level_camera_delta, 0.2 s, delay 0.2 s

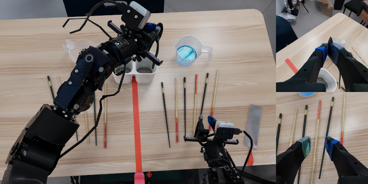R 222 690 117, -1 44 90, 99 14 -5, 22. L 49 478 306, 67 34 66, 72 -10 -69, 5. Camera 754, 1 96 28, 100 -1 0

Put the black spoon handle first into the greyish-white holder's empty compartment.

R518514491485509493501 L502507504511506511495
